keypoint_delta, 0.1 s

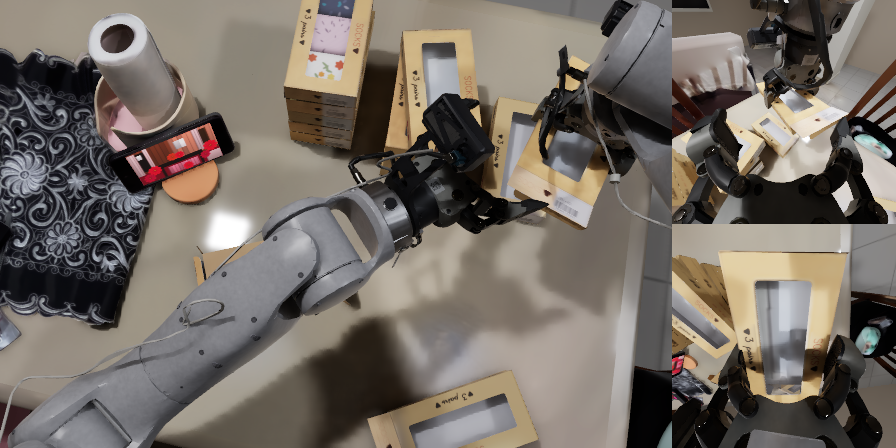R 293 678 284, 11 98 19, 87 0 -49, 107. L 190 616 238, 86 11 49, 50 -6 -86, 121. Camera 884, 0 97 25, 100 0 0

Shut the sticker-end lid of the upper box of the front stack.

R503498507510501497497498495 L503500503501501500501500500
